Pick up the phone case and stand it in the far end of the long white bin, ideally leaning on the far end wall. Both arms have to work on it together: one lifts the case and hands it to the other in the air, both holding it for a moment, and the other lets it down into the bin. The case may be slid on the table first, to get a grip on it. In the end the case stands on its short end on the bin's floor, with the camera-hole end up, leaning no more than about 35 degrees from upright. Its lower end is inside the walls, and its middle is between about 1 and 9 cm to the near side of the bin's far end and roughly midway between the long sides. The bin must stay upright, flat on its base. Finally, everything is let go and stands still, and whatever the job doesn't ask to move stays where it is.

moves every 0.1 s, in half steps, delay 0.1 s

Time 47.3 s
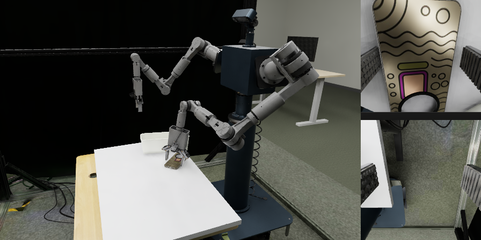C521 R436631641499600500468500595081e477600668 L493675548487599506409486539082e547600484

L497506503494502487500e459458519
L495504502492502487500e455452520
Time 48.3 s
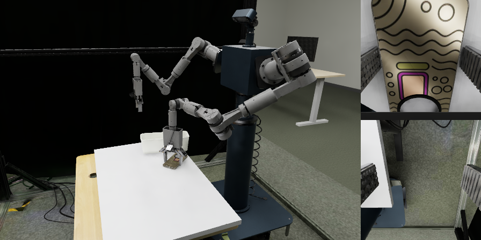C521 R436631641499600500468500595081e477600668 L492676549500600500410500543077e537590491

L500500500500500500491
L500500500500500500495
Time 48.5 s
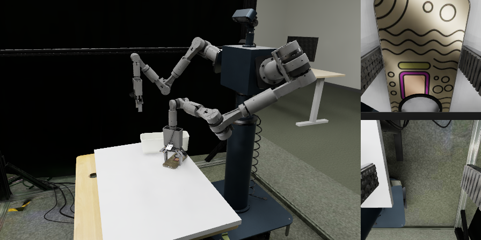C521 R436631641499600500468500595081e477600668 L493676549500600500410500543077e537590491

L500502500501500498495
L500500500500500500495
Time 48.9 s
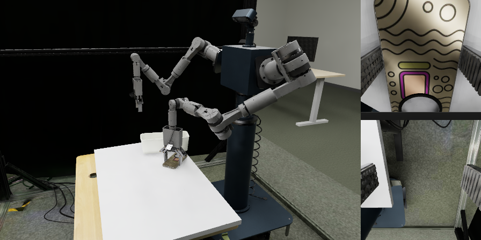C521 R436631641499600500468500595081e477600668 L492675549500600501410500543077e537589491

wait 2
L500492500
L500484500
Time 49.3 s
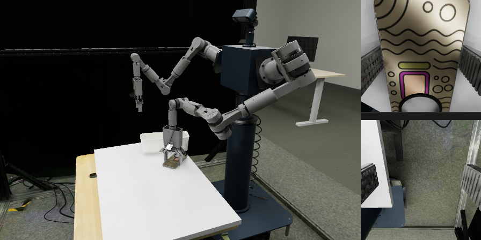C521 R436631641499600500468500595081e477600668 L493675549501600500410500543077e537589491

R505496485496500499492 L496470499502496501500
R510494472492500497492 L494460500506494502500e483474470
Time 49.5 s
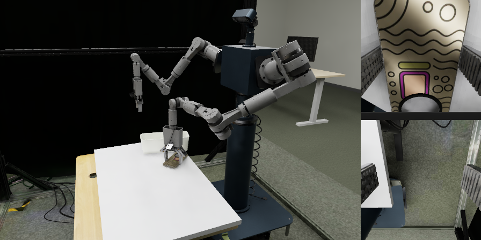C521 R436631641499600499468500595081e478600668 L493674549501600501410500543077e536589490

R519488441487502495487 L486454497516488504500e486478446
R528480417481502495494 L478450490522482504500
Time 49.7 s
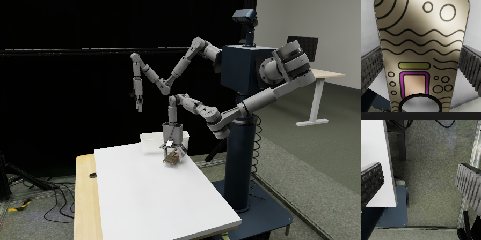C521 R438629635501600494469506595070e478600664 L491667549499600506408497538077e535586484

R536474394475502493490 L474454490531474503500
R541474381471502492493 L469458491535470504500
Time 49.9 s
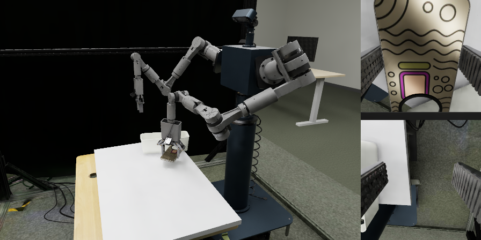C521 R441627624504599485470515594065e480600656 L488661548496598518405491529077e536587476

R541472376469500491489e523498432 L469460487538470501500
R542470377471502492494e524498434 L471460487540470500500
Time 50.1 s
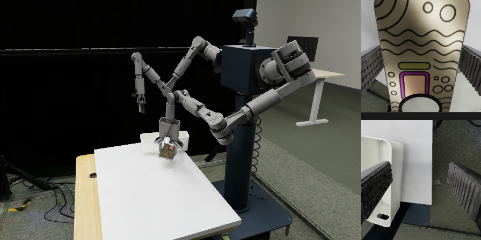C521 R446624610507596474471527592058e482600649 L485656548492595532402487516077e539589468

R542472379471502492489 L471462487539468497500
R542472377470502489494 L471462487541470493500
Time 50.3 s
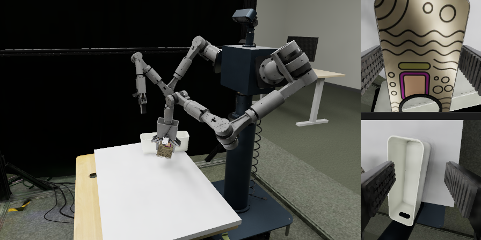C521 R451621597509593463473538589050e485600641 L481652547489589544401486502077e544592462

R544470378472502490490 L469460487541472492500
R545470376471502492494 L469460487541474492500
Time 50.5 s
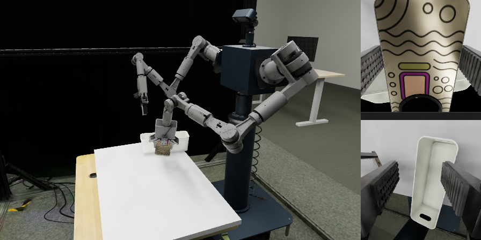C521 R455617584512588454476548584044e490600633 L478647546486581557401490490077e548594457

R540474391473502492500e533504467 L472464490537478492500
R536478407477500492500e524508487 L476470491533480491500
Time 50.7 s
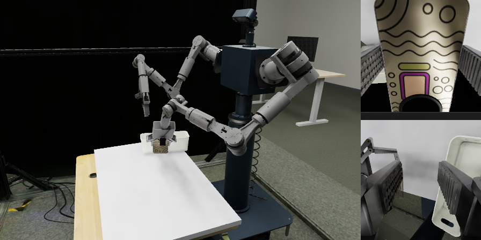C521 R460613570514581443478558578039e494600629 L475643545483572567402495480077e552597455

R524488441487500495500 L484480492524486494500
R516492463492500497500 L489488494512492496500
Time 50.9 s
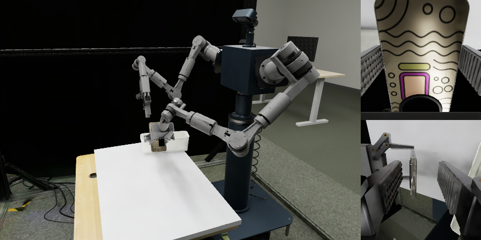C521 R462612564516578439479563575039e496600627 L473641544481566573403500474077e554598454

R509496482e498504510 L494494498505496498500
R503500497e492506516
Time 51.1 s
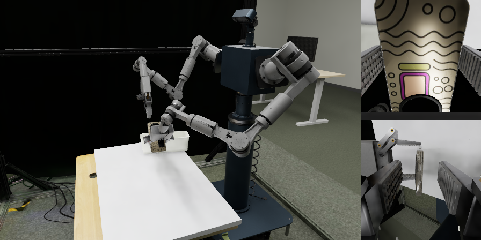C521 R464611561517576438479565573039e497601627 L472640544480565574404501473077e555599454

R499502504
hold
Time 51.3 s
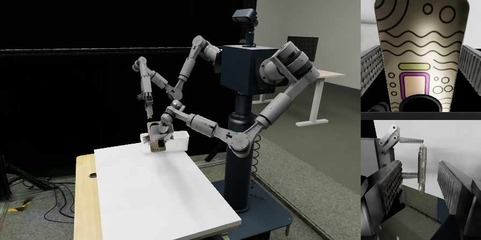C521 R463612561517577438479564574039e496601628 L472640544480565574404501473077e555599454

hold
R499506496500500500495
R501512492500500500495
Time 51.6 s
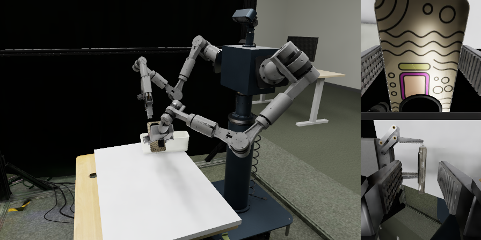C521 R463612561516577438480564574038e497601628 L472640544480565574404501473077e555599454

R502522484500500500490e497514526
R503532475500500500494e496516535
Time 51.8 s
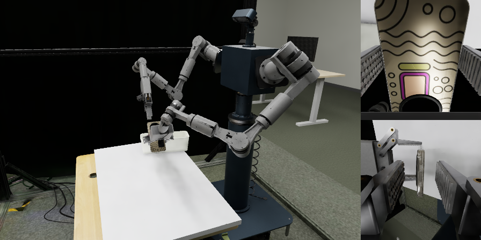C521 R464614558516576437479565573031e497602630 L472640544480565574404501473077e555599454

R504538478500500500495
R504536476
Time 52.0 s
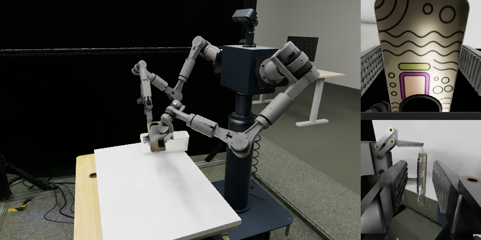C521 R463618556516576437480565574027e497604632 L472640544480565574404501473077e555599454

R504524482501500498489e494508523
R504516489501498498489e482504532
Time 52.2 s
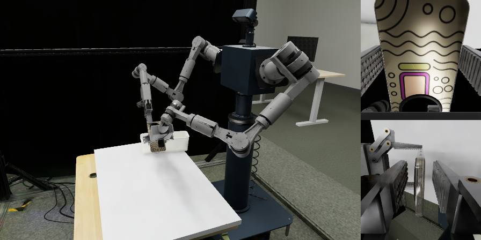C521 R465621553517576437480565573022e497605634 L472640544480565574404501473077e555599454

R498510499502498501484
R499502502502500501493
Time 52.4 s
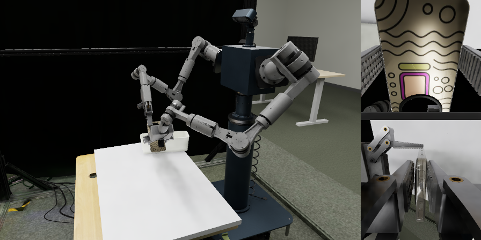C521 R464622553517576438480565574010e496605636 L472640544480565574404502473077e555599454

hold
hold
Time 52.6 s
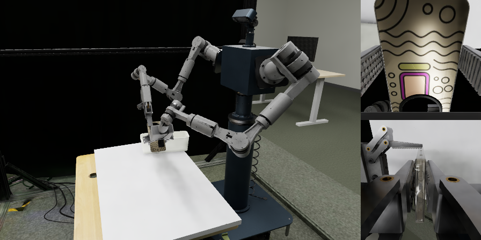C521 R464622553517576438481565574009e496605636 L472640544480565574404501473077e555599454

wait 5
L502500501500500500514
hold
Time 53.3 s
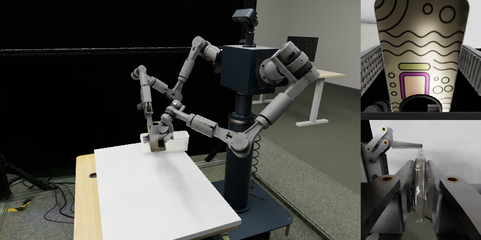C521 R464622553517576438480565574009e496605636 L472640544480565574404501473077e555599454

hold
hold
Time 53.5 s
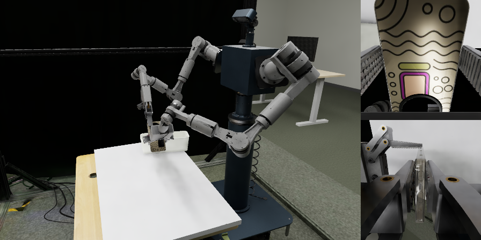C521 R464622553517576438480565574009e496605636 L472640544480565574404501473078e555599454

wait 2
L500496494
L502490488
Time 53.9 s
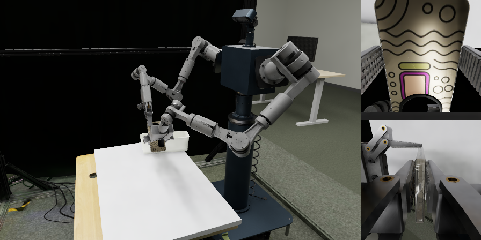C521 R464622553517576438480565574010e496605636 L472640543480564574404501473078e555598453

L508476473
R500500500500502500500e482500527 L511466459
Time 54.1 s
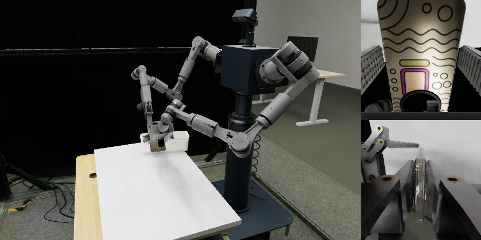C521 R464622553517576438480565574010e495605637 L473637541480564574404501473078e556598451

R497492508506514496500e477498528 L511456447
R491488520513522494500 L514446437
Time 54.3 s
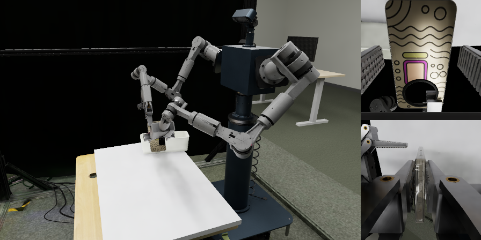C521 R463622554515578439485563577009e494605638 L475632535480564574404501473078e557596447

R488476521517534489500 L511450440
R486470527523544485500 L510458448
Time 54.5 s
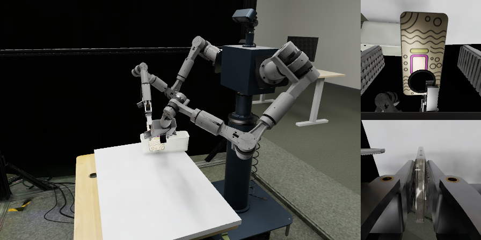C521 R463621556512580442493559580009e493604638 L476628530480564574404501473078e558594443

R485464529523548485500e466468488 L509470465
R485460531524552485500e461460486 L504480478e505500493
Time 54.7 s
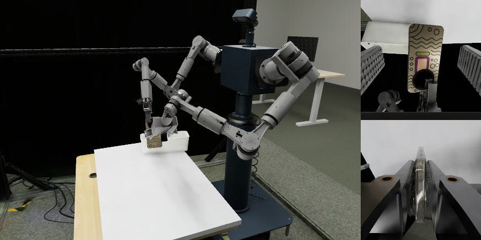C521 R461616560507586449518549585009e490600634 L477623524479564574404501472078e559593440

R481462534526552486500 L502492490e501504503
R483462530525552484500
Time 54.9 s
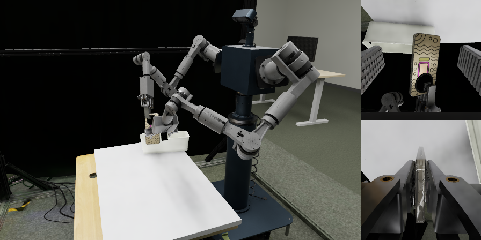C521 R459613565502591459538537584009e487595631 L477622523479564574404501472078e559592439

R482470532527552484500
R481476534527552484500
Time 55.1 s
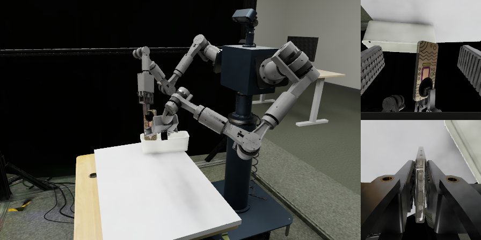C521 R457609570501595469558525578009e484590627 L477622523479564574404501472078e559592439

R481486536525552484500e469458491
R480494537526554486500e471462498
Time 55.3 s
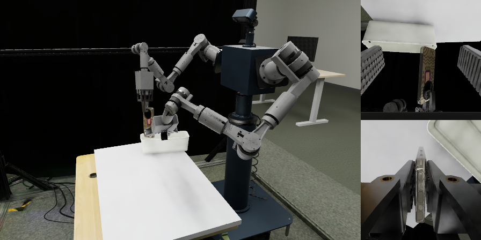C521 R456608573503597478574513566009e482585625 L477622523479564574404501472078e559592439

R475500544528554487500
R476502542527552484500
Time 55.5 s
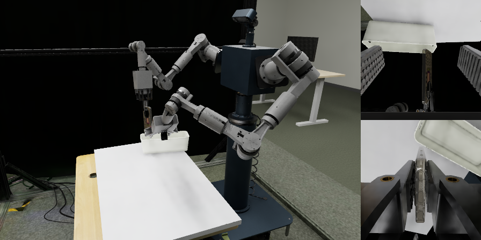C521 R454608578505599488587501550009e480581623 L477622523479564574404501472078e559592439

R480504537524546485500
R482502532521540489500
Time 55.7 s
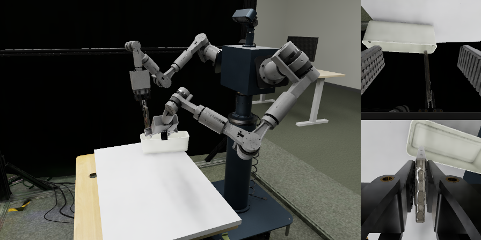C521 R452609583511599497594491533009e478578622 L477622523479564574404501472078e559592439

R484502520513530494500
R487502512507518498500
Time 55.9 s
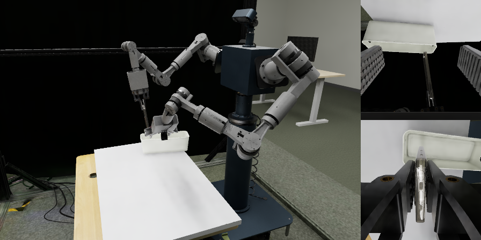C521 R451609586515599501597485521009e478576622 L477622523479564574404501472078e559592439

R491502507504508499500
R493500502e490496511
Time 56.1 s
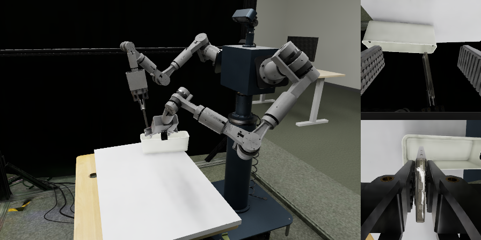C521 R451609586516599502597484518009e477575622 L477622523479564574404501472078e559592439

R492500499
R491502501
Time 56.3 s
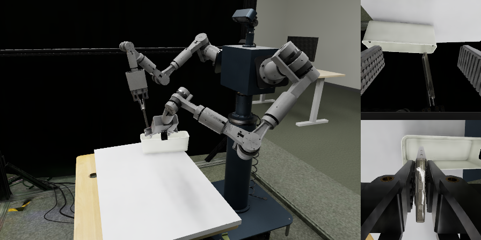C521 R451609586516599502597484518009e477575622 L477622523480564574404501472078e559592439

R494502500
R494502500
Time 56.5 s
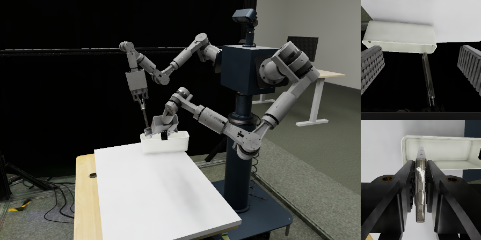C521 R451609586516599503597484517009e476575622 L477622523480564574404501472078e559592439

R496500501
hold
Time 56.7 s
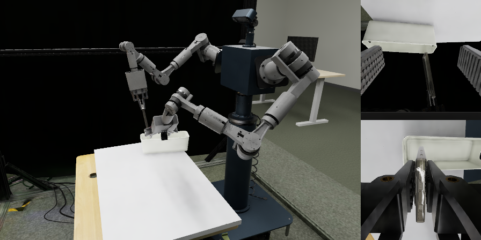C521 R450609586515599503597485517009e476575623 L477622523480564574404501472078e559592439

hold
hold
